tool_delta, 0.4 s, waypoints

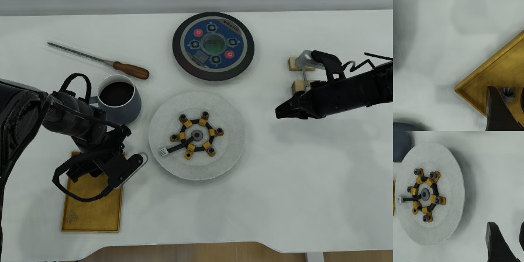R 198 775 392, -64 76 12, 75 59 31, 26. L -173 841 296, 0 100 0, -70 0 -71, 27. Camera 863, 2 91 41, 100 -2 0

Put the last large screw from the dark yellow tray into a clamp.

R501501500500499499501 L500497486497483500501
